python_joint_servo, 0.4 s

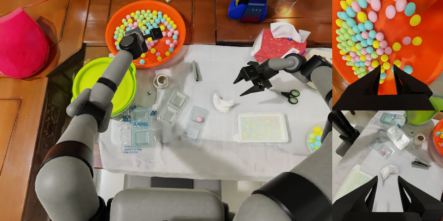R joints -65 47 -88 -52 37 -46 -75, 402 -236 146, -28 61 -74, 91 42 0, 49. L joints -34 10 -30 -63 -40 37 -54, 625 156 55, 35 -5 -94, -89 -35 -31, 32. Camera 86 -13 907, 28 5 -96, 4 -100 -4
right.servo_j([-1.127, 0.818, -1.529, -0.910, 0.640, -0.800, -1.315])
right.gripper.move(0.049)
left.servo_j([-0.598, 0.175, -0.519, -1.101, -0.700, 0.642, -0.947])
left.gripper.move(0.032)

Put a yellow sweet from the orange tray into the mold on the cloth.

right.gripper.move(0.050)
left.servo_j([-0.593, 0.168, -0.518, -1.097, -0.709, 0.634, -0.923])
left.gripper.move(0.033)
